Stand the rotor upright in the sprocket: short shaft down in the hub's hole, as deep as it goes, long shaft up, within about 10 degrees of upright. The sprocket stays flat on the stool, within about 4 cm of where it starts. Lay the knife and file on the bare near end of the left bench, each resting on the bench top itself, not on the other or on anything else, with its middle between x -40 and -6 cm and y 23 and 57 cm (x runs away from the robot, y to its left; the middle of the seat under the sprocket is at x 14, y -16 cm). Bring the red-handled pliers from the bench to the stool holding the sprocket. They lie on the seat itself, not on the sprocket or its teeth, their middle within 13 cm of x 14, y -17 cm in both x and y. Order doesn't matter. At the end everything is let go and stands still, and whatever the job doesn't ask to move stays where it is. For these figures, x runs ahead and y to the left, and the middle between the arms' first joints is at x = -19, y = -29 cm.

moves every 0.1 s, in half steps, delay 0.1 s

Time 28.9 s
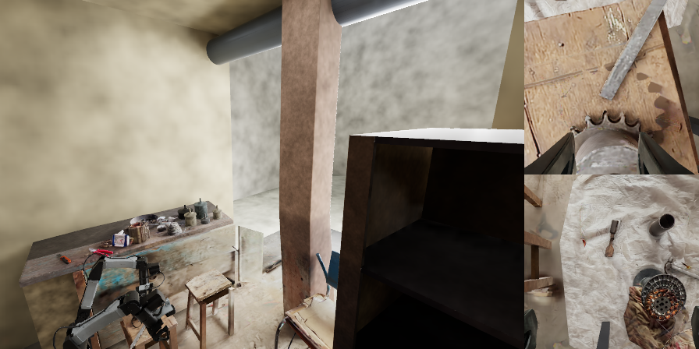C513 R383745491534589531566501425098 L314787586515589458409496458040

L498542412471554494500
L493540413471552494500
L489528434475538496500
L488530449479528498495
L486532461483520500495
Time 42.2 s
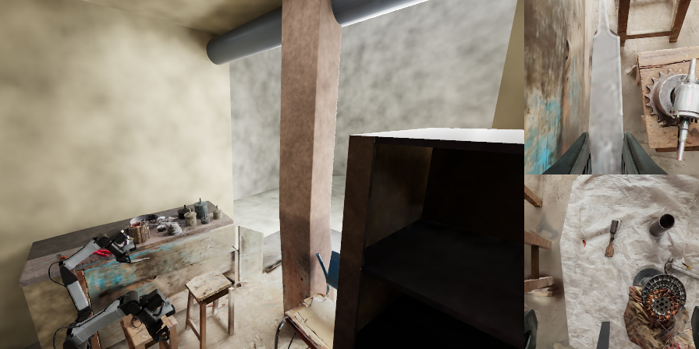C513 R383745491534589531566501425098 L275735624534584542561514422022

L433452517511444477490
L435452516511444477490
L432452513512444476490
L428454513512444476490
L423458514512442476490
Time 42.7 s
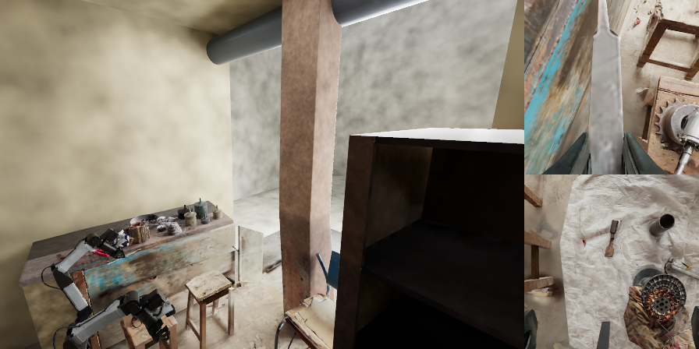C513 R383745491534589531566501425098 L262726627528576558586507450022

L414466521511442482490
L409474527509442486490
L432482523507458492490
L434488521505462496490
L428490520504462499490
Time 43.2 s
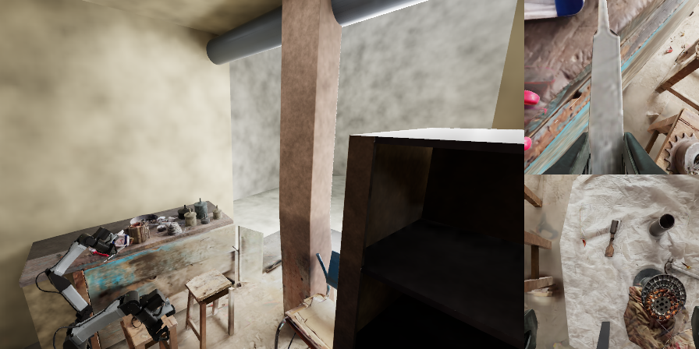C513 R383745491534589531566501425098 L248723631515572568597501477022

L425492520504464499490
L417492516506462501490
L417492512506460501490
L424492508506464501490
L420494506504462502490
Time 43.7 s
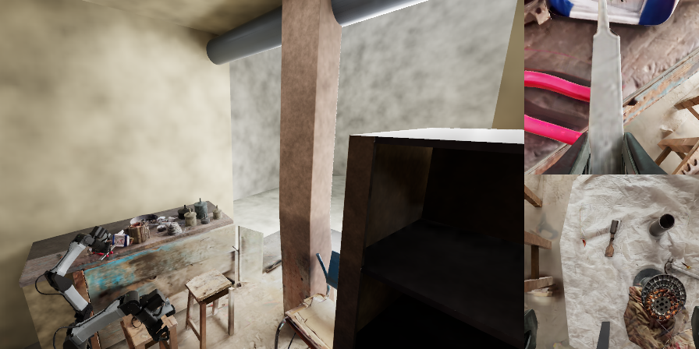C513 R383745491534589531566501425098 L232722635497571570600500504022

L416496507504460502490
L426496504504464502490
L424496508504464502490
L421498514504462502490
L427498516504464502490
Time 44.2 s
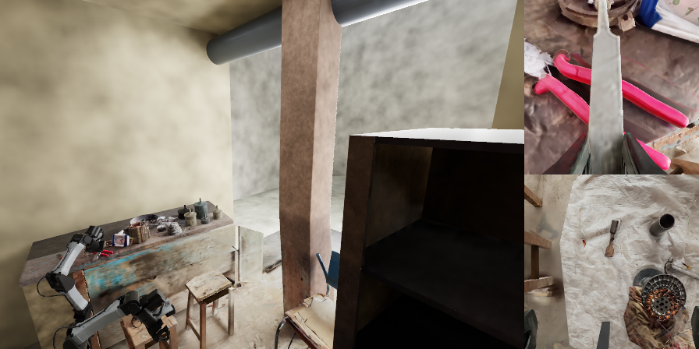C513 R383745491534589531566501425098 L218722636482571568597500526022

L427498522502464503490
L423496524504464502490
L409494522505458504490
L406488517508456504490
L404488511507458502490
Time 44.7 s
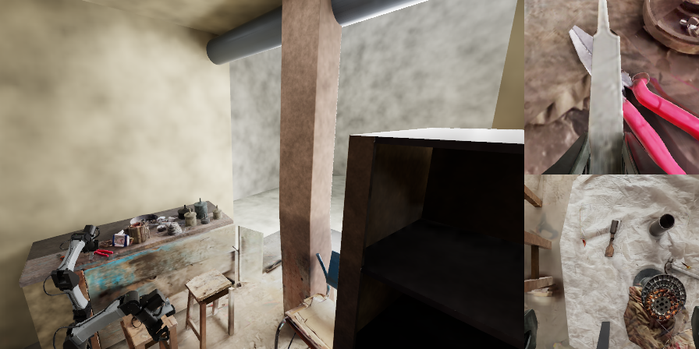C513 R383745491534589531566501425098 L203724638466573560587501549022

L402490508506458501490
L413492507506462501490
L423504507505466496490
L432510505504470495490
L435512503502472493490
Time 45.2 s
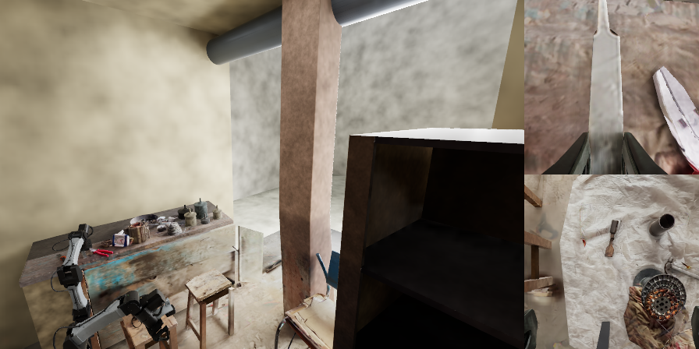C513 R383745491534589531566501425098 L185726639453574548572500569022

L448512506502478493490
L464506509505486496490
L479506508506492498490
L486508508507494500490
L488516507504494499490
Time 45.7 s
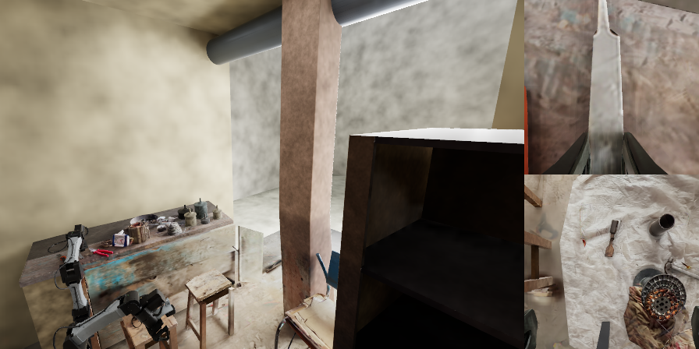C513 R383745491534589531566501425098 L177729639451576542563498577022

L491518504504494499490
L491512502506494501490
L493514498504496499490
L492518496
L493518498500496497490
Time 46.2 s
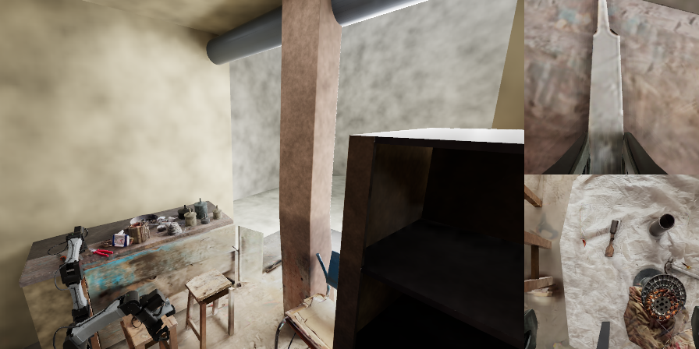C513 R383745491534589531566501425098 L175732640450575543562496579022

L496516495
L499514496
L501514494
L501514494
L501514494
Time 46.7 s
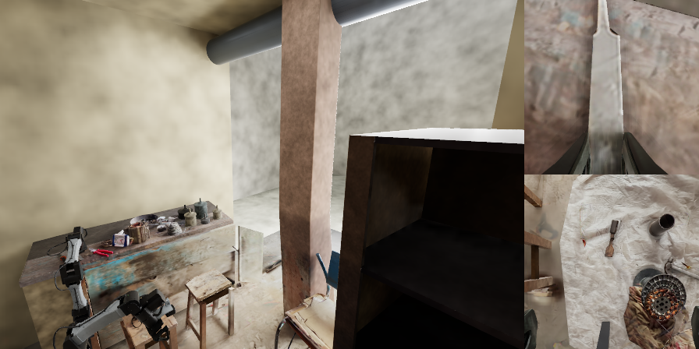C513 R383745491534589531566501425098 L174732640449574544561495579022

L501514494
L501514494495498496490
L501512494493498498490
L502512493493498498490
L501512494493498498490
L501512494493498498490
L501512494493498498490
L501512494493500498490
L501512494493500498490
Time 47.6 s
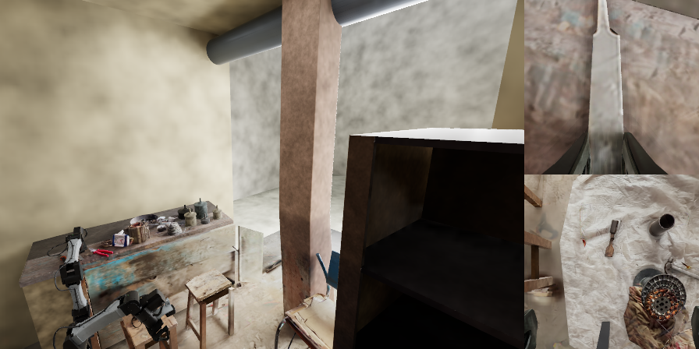C513 R383745491534589531566501425098 L174732640449574544561495579022

L501510494494500499490
L501510494
L502510496
L502510496
L502510496
L502504496
L503496498
L503496498496500498516
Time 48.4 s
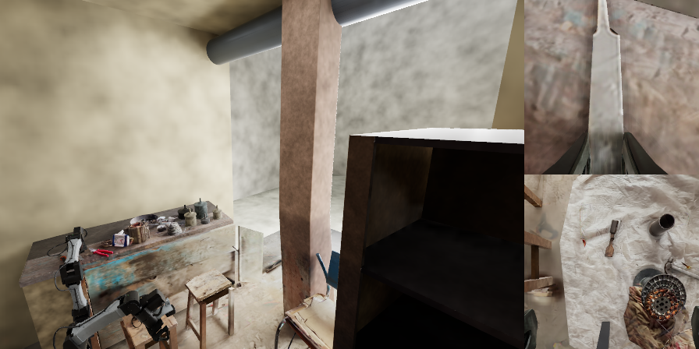C513 R383745491534589531566501425098 L174732640449574543560495580022

L503496498496500498516
L503496498499502498514
L503496500
L503496500
L503496500
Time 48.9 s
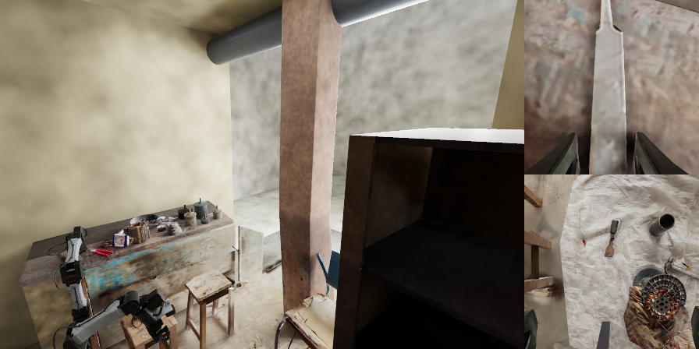C513 R383745491534589531566501425098 L174733639449576541559496581036

L506454498
L510412497
L538412507506502505507
L566440509509502508507
L577478503505500506500
L569480509510494510509
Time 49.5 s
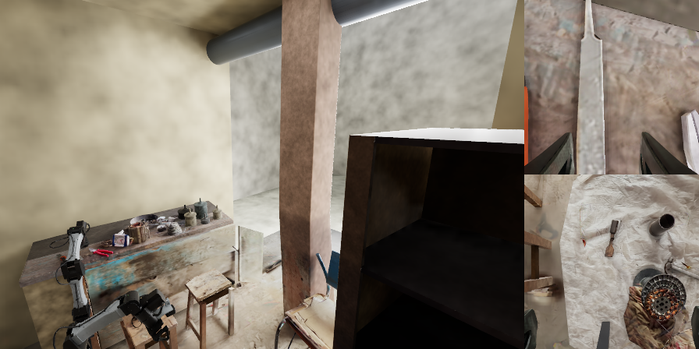C513 R383745491534589531566501425098 L183725641453579539563499578042

L564476513519490516509
L553474515522490516505
L557472513527490517509
L554464513533488518508
L550464511535490517505
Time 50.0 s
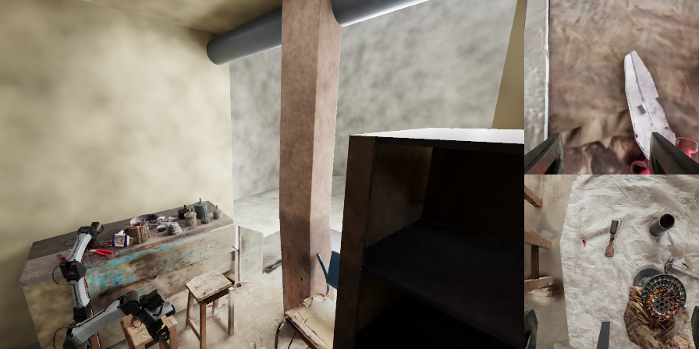C513 R383745491534589531566501425098 L197726643449576540564503577057

L544462510535492514511
L532462506535490511510
L529460506535492511505
L526462505533494508500
L519464506532494506500
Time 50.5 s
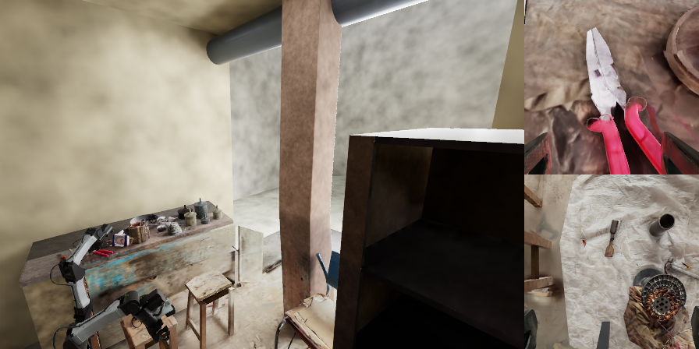C513 R383745491534589531566501425098 L208725643444569546564501577069

L512464506529494506500
L512466506528496504500
L512466506528496504500
L514470505527498503500
L515468507527498503500
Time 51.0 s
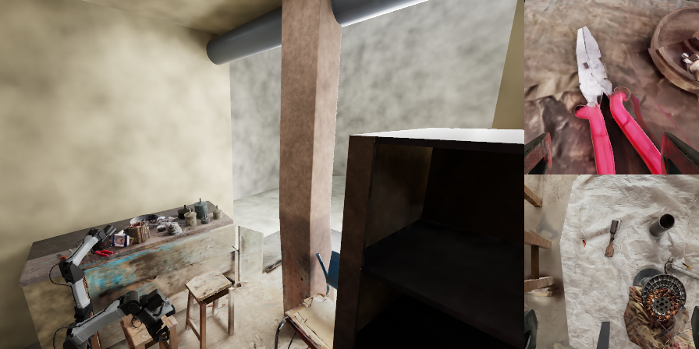C513 R383745491534589531566501425098 L211725643442565549564499577069

L509468506524498502500
L503468508523496501500
L499470506520496500500
L499472506520498500500
L499472506518498501500
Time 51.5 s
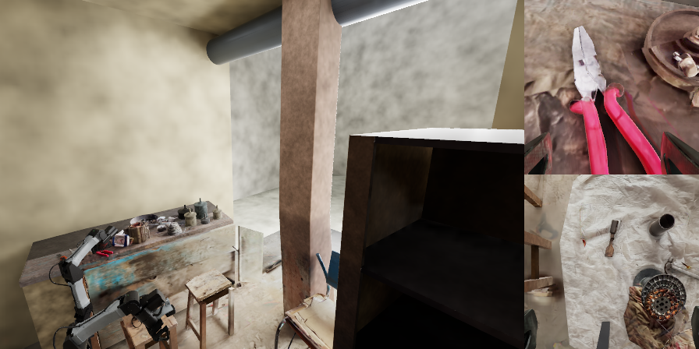C513 R383745491534589531566501425098 L213724643441563551564497577069

L500472507518498501500
L499476506517500500500
L501480504514500499500
L500488503509500498500
L500496503
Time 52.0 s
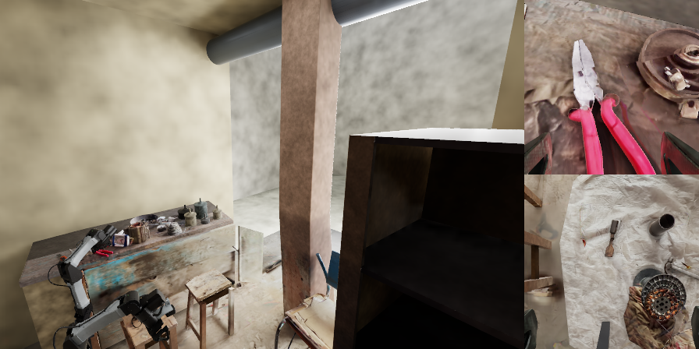C513 R383745491534589531566501425098 L213720644441558556563490577069

L502504506
L502506503
L502506503
L501506502
L501506502
L501506502
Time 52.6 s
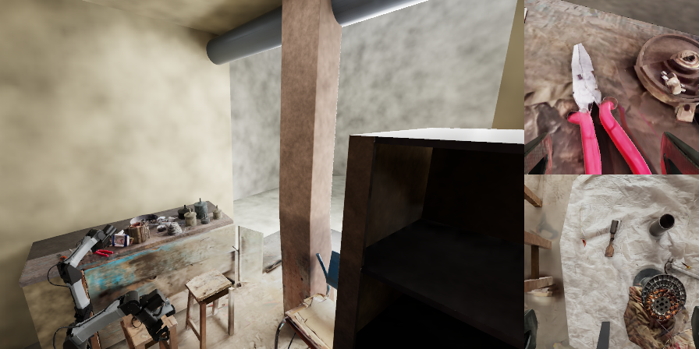C513 R383745491534589531566501425098 L213720644441558556563490577069

L500504500
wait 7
L498524504493492500500
L495544506487484499500
L488560511486480498500
L481562511490480497500
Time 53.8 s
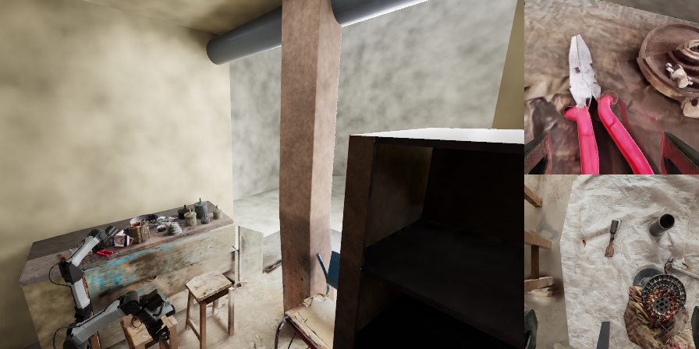C513 R383745491534589531566501425098 L213726646438561550561496579069

L479544505498484497500
L483524507506488495500
L490512503506494495500
L490512500504496495500
L493512498
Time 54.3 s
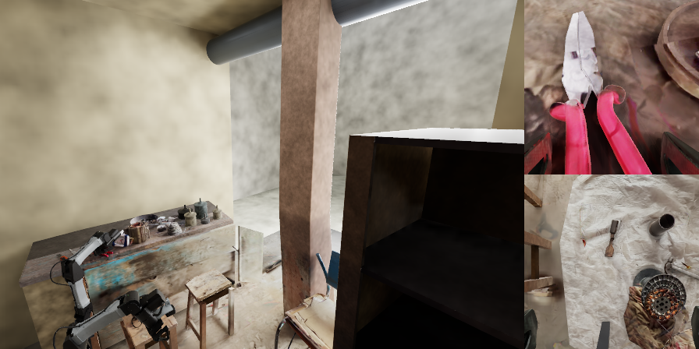C513 R383745491534589531566501425098 L210732647436561546556496583069

L495512496
L498512497498498497460
L498512497498498497460
L498512497496498495460
L500512497496498495460
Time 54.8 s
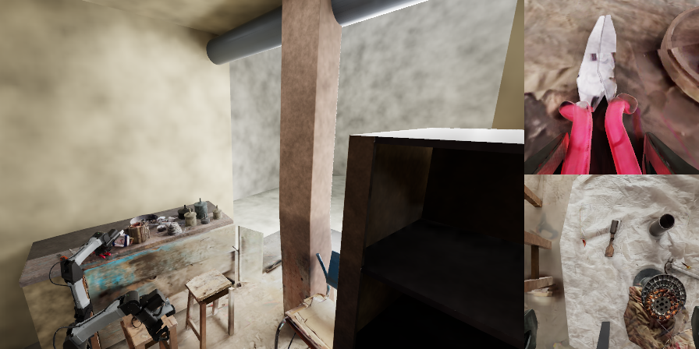C513 R383745491534589531566501425098 L209732647435560546555496583047

L500512497496500495460
L500512497496500495460
L502488499498502497490
L500464500499502498490
L500426503505512506490
L498392507516520515490
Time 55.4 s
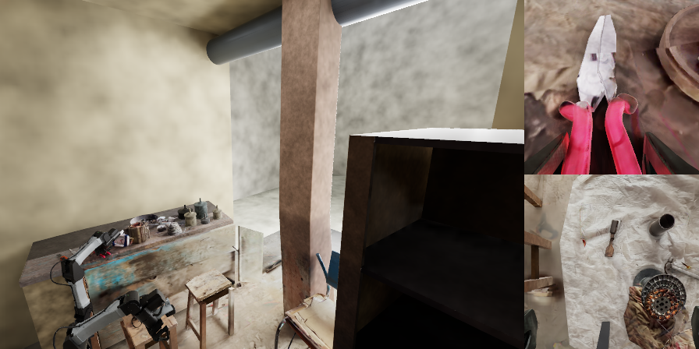C513 R383745491534589531566501425098 L210731648436562545556498583047

L490402500519516516490
L488424497518508514490
L486446495515502511490
L488452497517498510490
L488452497520496507490
